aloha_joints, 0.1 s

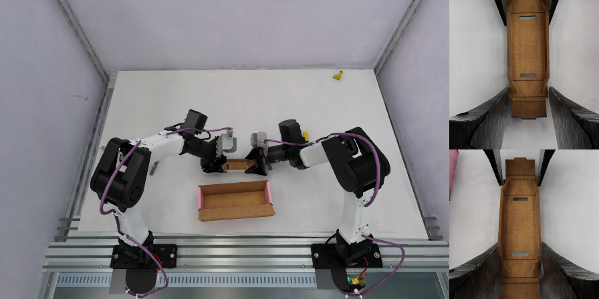R joints 24 113 48 24 -61 -38, 303 -21 19, -2 94 -33, 100 2 0, 45. L joints -25 105 60 -21 41 55, 301 65 31, 0 -74 -68, -100 -2 2, 44. Camera -167 21 946, 50 4 -87, 0 -100 -4
[-0.437, 1.825, 1.044, -0.369, 0.722, 0.954, 0.52, 0.418, 1.973, 0.829, 0.418, -1.069, -0.661, 0.52]

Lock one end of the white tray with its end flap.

[-0.434, 1.793, 1.055, -0.384, 0.740, 0.948, 0.17, 0.418, 1.957, 0.830, 0.380, -1.039, -0.678, 0.40]
